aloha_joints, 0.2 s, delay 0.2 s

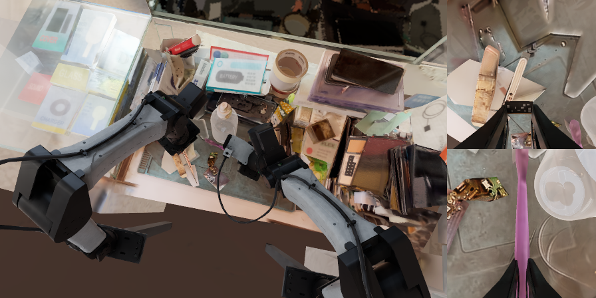R joints 37 109 64 -18 -12 -38, 320 -22 43, 22 44 -87, 96 -24 12, 10. L joints -26 111 80 -60 0 -81, 317 157 68, -1 0 -100, 82 -57 -1, 24. Camera 151 0 776, 24 5 -97, 20 -98 0
[-0.447, 1.935, 1.404, -1.053, 0.003, -1.416, 0.24, 0.647, 1.899, 1.116, -0.318, -0.213, -0.655, 0.10]

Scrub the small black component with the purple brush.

[-0.447, 1.935, 1.404, -1.053, 0.003, -1.416, 0.19, 0.642, 1.945, 1.107, -0.275, -0.237, -0.678, 0.00]
